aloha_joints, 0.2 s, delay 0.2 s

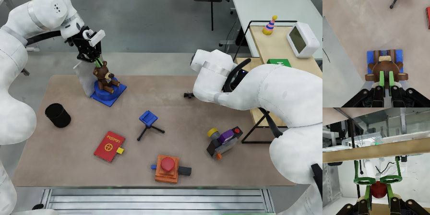R joints 26 16 -4 -106 -54 71 -45, 493 -451 225, -24 -93 -28, 97 -26 0, 31. L joints 10 30 -16 -68 -14 88 115, 651 270 212, -21 -36 -91, -87 49 0, 9. Camera -2 3 879, 53 -2 -85, 0 -100 2
[0.169, 0.516, -0.283, -1.181, -0.247, 1.528, 2.001, 0.11, 0.454, 0.281, -0.073, -1.854, -0.941, 1.238, -0.788, 0.36]

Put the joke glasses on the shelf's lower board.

[0.169, 0.516, -0.283, -1.181, -0.247, 1.528, 2.001, 0.00, 0.437, 0.258, -0.092, -1.891, -0.961, 1.273, -0.797, 0.00]
